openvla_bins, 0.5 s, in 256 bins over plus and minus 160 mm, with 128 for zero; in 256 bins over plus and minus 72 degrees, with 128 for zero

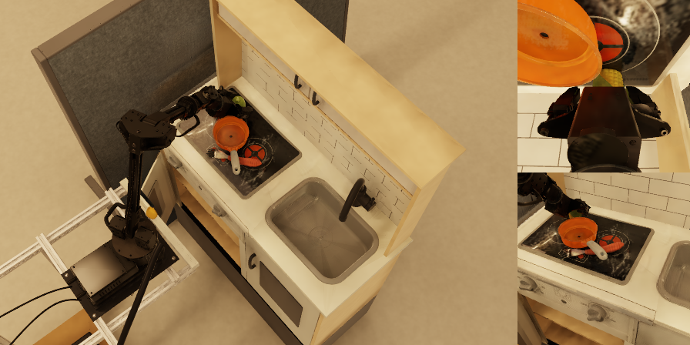R -49 -170 1613, 52 -3 86, -64 -68 36, 55. Camera 1390, 0 -46 -89

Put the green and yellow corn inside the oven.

128 128 129 128 128 128 0
